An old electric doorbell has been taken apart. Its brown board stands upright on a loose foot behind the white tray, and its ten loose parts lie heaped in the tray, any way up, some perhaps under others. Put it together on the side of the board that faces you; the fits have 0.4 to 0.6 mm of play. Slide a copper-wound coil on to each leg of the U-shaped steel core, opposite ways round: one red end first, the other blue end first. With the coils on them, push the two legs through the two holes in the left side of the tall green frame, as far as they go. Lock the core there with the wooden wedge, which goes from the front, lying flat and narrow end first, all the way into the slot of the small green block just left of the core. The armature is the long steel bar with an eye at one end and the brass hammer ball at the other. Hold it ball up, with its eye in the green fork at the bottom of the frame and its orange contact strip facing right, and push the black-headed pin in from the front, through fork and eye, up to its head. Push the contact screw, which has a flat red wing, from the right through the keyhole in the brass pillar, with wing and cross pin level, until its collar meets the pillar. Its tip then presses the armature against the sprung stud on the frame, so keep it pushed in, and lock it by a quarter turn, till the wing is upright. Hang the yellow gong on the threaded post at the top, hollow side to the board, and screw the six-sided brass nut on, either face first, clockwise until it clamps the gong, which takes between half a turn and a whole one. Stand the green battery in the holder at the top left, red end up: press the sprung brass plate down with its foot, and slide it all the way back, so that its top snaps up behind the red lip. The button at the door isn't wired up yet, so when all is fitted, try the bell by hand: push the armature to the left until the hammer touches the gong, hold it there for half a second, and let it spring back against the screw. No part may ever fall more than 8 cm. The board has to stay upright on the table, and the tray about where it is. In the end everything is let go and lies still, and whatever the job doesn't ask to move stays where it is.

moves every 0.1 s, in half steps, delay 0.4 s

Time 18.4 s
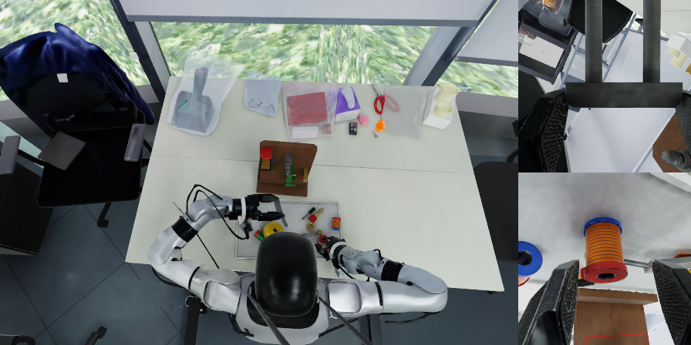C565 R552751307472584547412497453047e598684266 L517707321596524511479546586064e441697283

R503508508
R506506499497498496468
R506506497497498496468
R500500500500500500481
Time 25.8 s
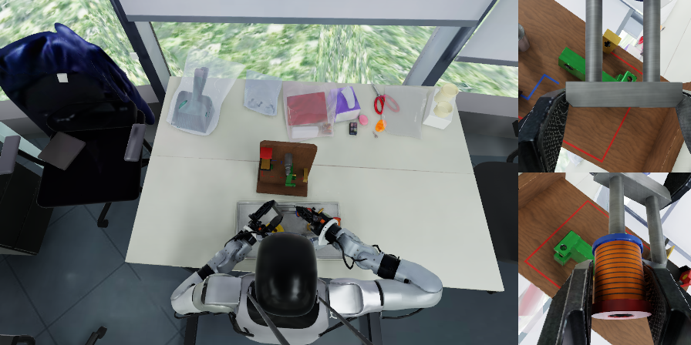C565 R530717324431532565442421478029e598686268 L517723325569489572546583469064e452724259

L491508507
L493508505
L494506503
L498504502
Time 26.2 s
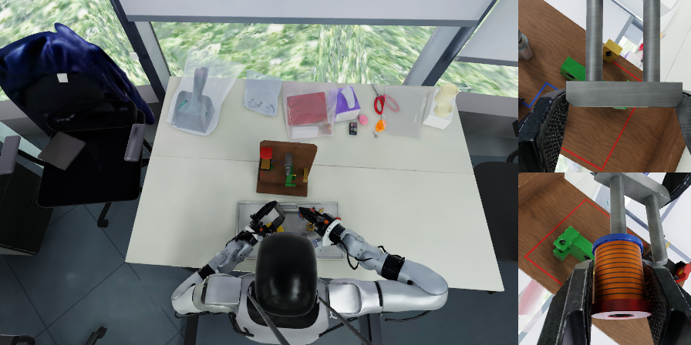C565 R532716324431532565442421478029e598681267 L518722325569488572547583469064e452724259

hold
hold
hold
hold
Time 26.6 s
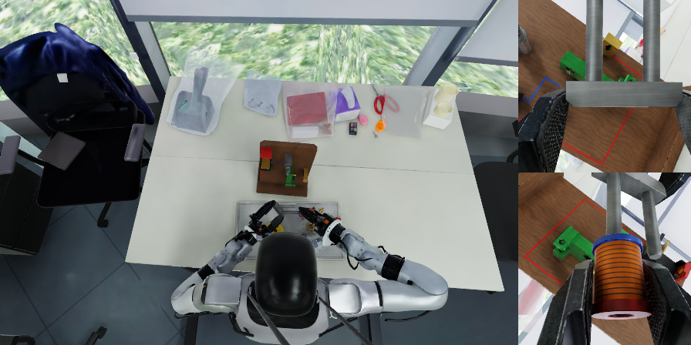C565 R532715324431532565442421478029e598681267 L517723325568489573546583469064e452724259

R499504504498498502490
R497506510497494506490
R499506510499494504490
R501506506
R496506501
R492506501
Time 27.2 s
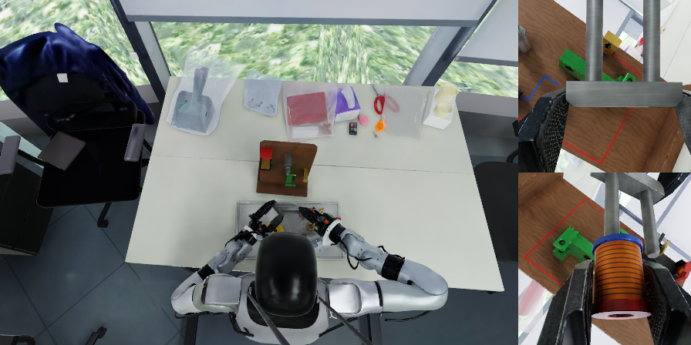C565 R532715324430532564444420478029e598681267 L517723326568489573546583469064e452724259

R490508503
R488508504
R488510504
R488508504
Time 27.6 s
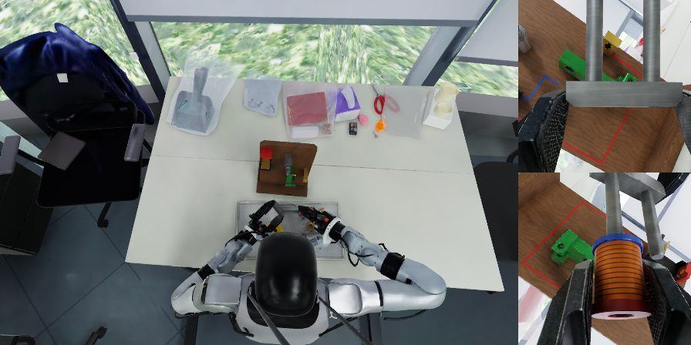C565 R531716325429531563446419478029e598684268 L517723326568489573546583469064e452724259

R492506501
R498504500
hold
hold
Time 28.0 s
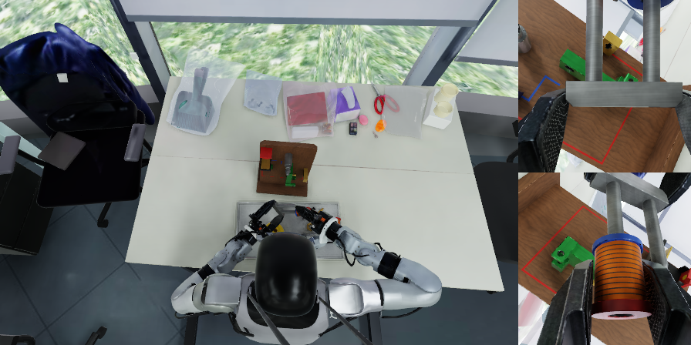C565 R529718325429531563446419478029e598688269 L517723326568489573546583469064e452724259

hold
R488508502
R476516503
R480512505
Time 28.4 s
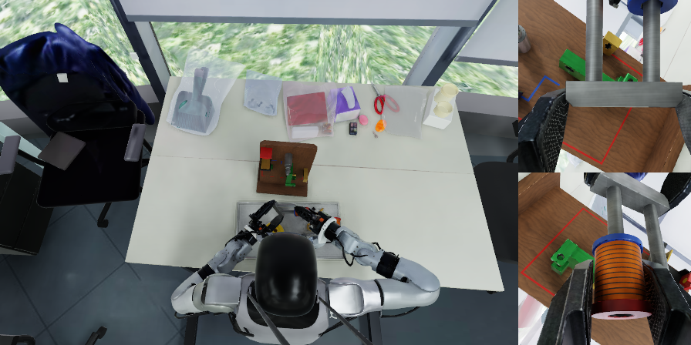C565 R529718325429531563445419478029e598690270 L517723326568489573546583469064e452724259

R482512503
R482512503
R480514503
R488510502
R490508501500502498490
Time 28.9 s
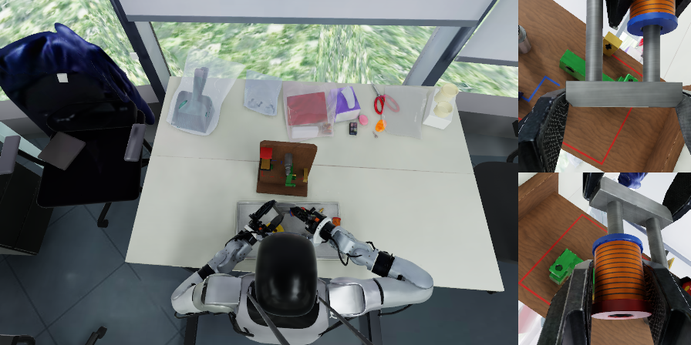C565 R526720326429531563446419478029e597695271 L517723326568489573546583469064e452724259

R488508502
R486508502
R486508502
R486508502
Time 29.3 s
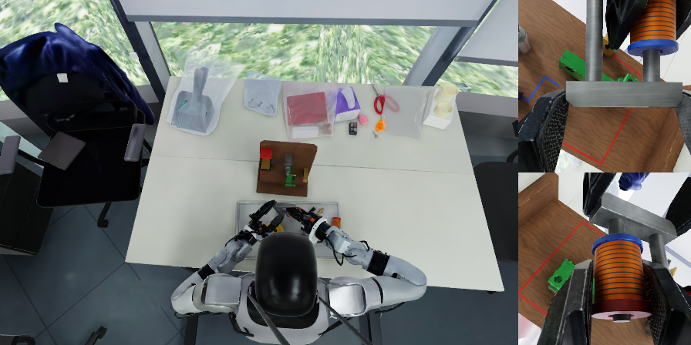C565 R523722326429531563445419478029e596699273 L517723326568489573546583469064e452724259

R492506501
R496502501
hold
hold
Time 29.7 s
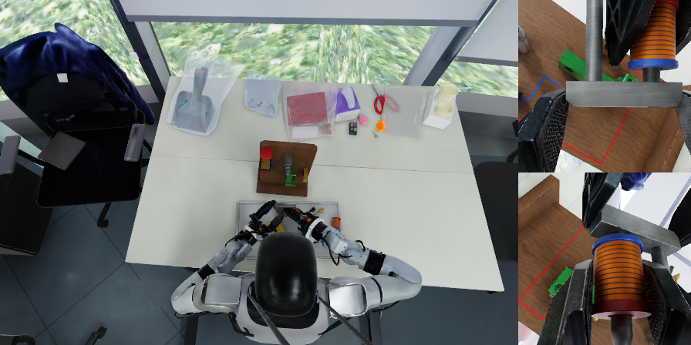C565 R521723326429532563445419479029e594702274 L517723326568490573546583469064e452724259

R498500498500500500514
R498500498500500500509
R498500498500500500505
R496496499
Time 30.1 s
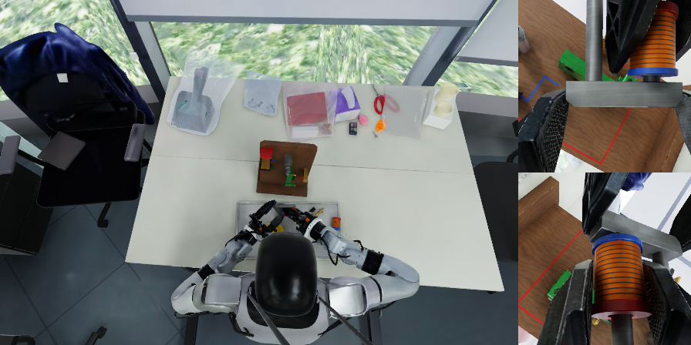C565 R520724326429532563445419479029e594703274 L517723326568490573546583469064e452724259

R498496498
hold
R527486474
R556474450
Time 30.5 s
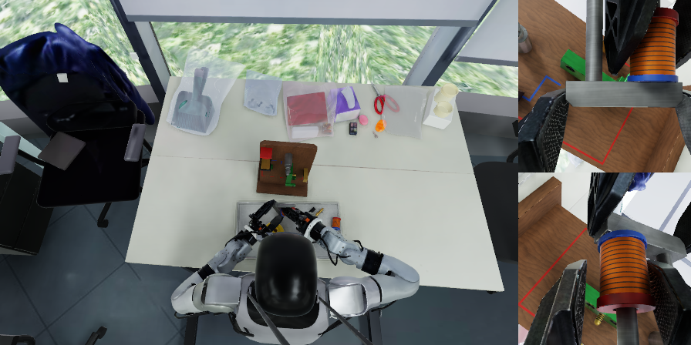C565 R520724326430532564444420480037e594702274 L517723326568489573547583469064e452724259

R554482450494510515500
R532494469490520532500 L498496500
R527508480484534547500 L468486502
R535518477481540551500 L439478500
R539522476479542553510 L450476501
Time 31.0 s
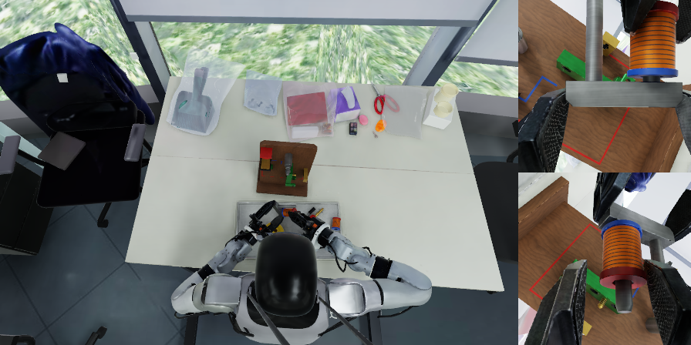C565 R526723321430533564444420480037e597696268 L517724325568490572546583468064e452724259

R540524480479542553510 L478476501503500495490
R542532484475542552506e484534442 L496484503
R542536484473542552500e479532440 L498492502
R541536488473542554500 L498496502
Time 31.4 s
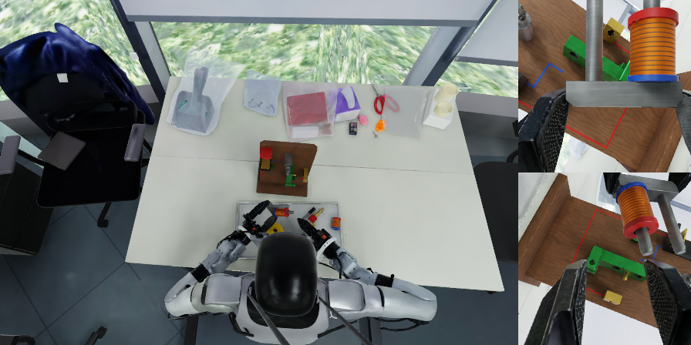C565 R532724316437521574466406498039e598696259 L511724325568492573544584468064e449721258

R539534488473542554500 L498496502
R539538488471542555500 L498496500
R539540488471540555500
R539540490472540557500
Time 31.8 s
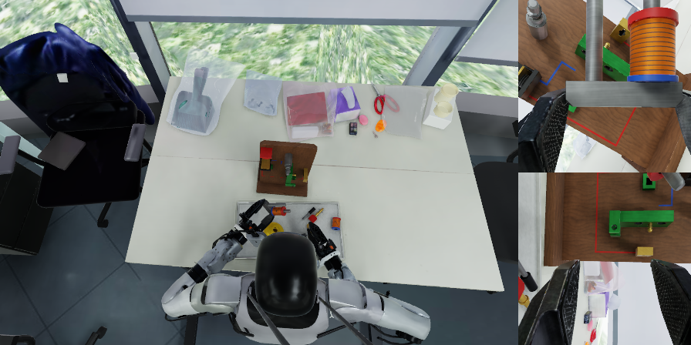C565 R540728314453513588501401515046e595702249 L509721326568490573546583469064e447719257

R539540490472542557500
R537540493472542558500
R536540495472542558500
R536540497472540558500
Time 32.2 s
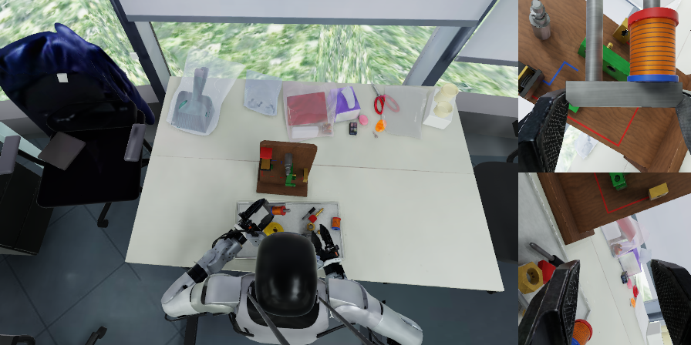C565 R547733313473513596538410523046e591706243 L509721326567490573546583469064e447719257

R536540497472540558500
R536540501472542558500e466520474
R535542505472542558500e463524479
R534540509472540558500
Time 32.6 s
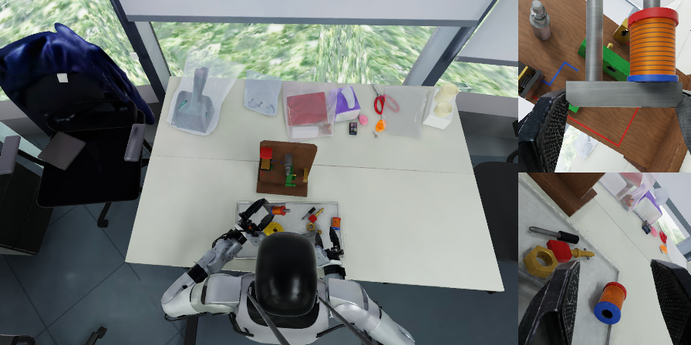C565 R554739313493521598571433519046e587710238 L509721326568490573546583469064e447719257

R532538512472540558500
R526532511477534550500
R519528507480526541500
R508520499485514524500
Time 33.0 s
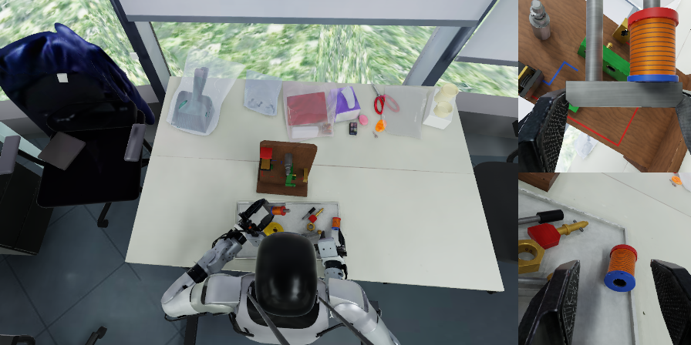C565 R561745315510535593593463504046e581714235 L509721326568490573546583469064e447719257

R499512496492506513500
R495508493497500505500
R493504495
R493504495
